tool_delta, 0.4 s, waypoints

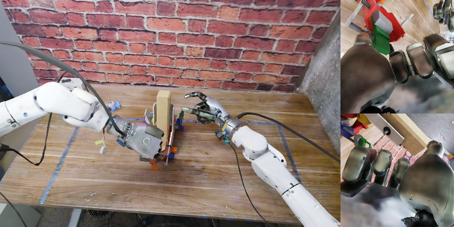R 59 599 597, -99 0 17, -17 -19 -97, 69, tips -9 -121 249, -6 -204 250, 12 -136 156, 36 -137 150, 50 -146 133. L -64 633 411, 8 86 50, 98 0 -18, 34, tips -42 149 229, -41 195 227, -16 150 130, 6 152 125, 21 163 111. Camera 880, 0 74 68, 100 0 0

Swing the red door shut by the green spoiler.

R500500500500500500503t500500500i500501500m500500500r500500500 L550500509501502499494t500500500i500501500m500500500r500500500
